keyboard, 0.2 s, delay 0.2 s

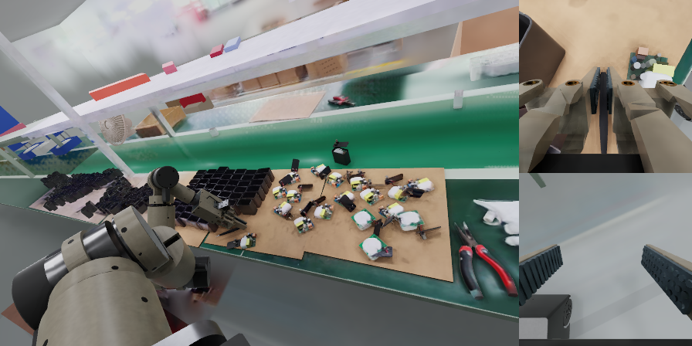R 430 822 -262, 35 90 24, 64 -4 -77, 76. L -316 589 553, 42 91 4, 8 0 -100, 7. Base. Head 55 50. Camera 619, -24 57 78, 92 39 0

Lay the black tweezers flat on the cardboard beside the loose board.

L> a1 f1 s1 z15
